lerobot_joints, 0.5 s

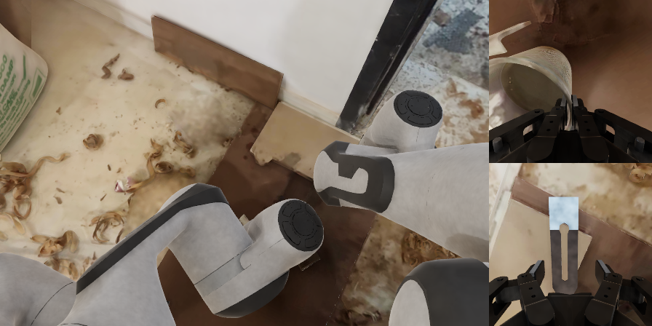R joints -4 1 10 -157 0 157 40, 394 -192 78, -1 0 -100, -98 -19 1, 63. L joints -13 -27 -50 -168 -21 128 -33, 147 38 106, -13 30 -94, -79 -60 -9, 5. Camera 59 -19 946, 34 8 -94, 24 -97 0
{"right_j1.pos": -4.4, "right_j2.pos": 0.8, "right_j3.pos": 10.2, "right_j4.pos": -156.6, "right_j5.pos": -0.2, "right_j6.pos": 157.1, "right_j7.pos": 39.9, "right_grip.pos": 74, "left_j1.pos": -12.8, "left_j2.pos": -26.6, "left_j3.pos": -50.2, "left_j4.pos": -168.0, "left_j5.pos": -21.3, "left_j6.pos": 128.3, "left_j7.pos": -33.1, "left_grip.pos": 6}

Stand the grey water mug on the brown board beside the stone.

{"right_j1.pos": -3.7, "right_j2.pos": 9.1, "right_j3.pos": 9.6, "right_j4.pos": -154.7, "right_j5.pos": -5.3, "right_j6.pos": 163.4, "right_j7.pos": 44.5, "right_grip.pos": 74, "left_j1.pos": -10.3, "left_j2.pos": -25.5, "left_j3.pos": -52.3, "left_j4.pos": -168.2, "left_j5.pos": -20.2, "left_j6.pos": 132.3, "left_j7.pos": -36.2, "left_grip.pos": 0}
